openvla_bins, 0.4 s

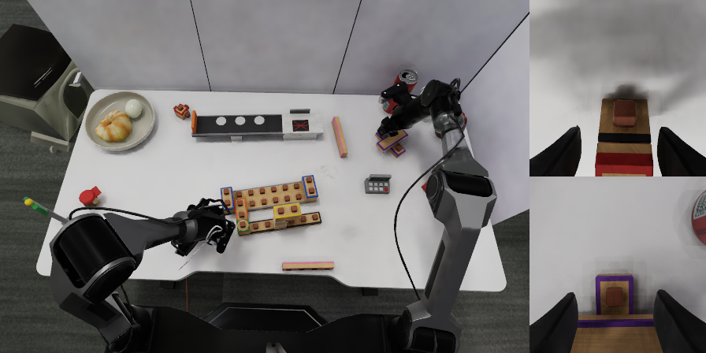R 358 -144 946, -16 17 97, 83 -51 23, 49. L -205 134 849, -46 19 87, -35 86 -37, 49. Camera 859, -1 -42 -91

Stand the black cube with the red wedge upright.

128 128 128 128 128 128 126 126 129 132 128 128 128 128
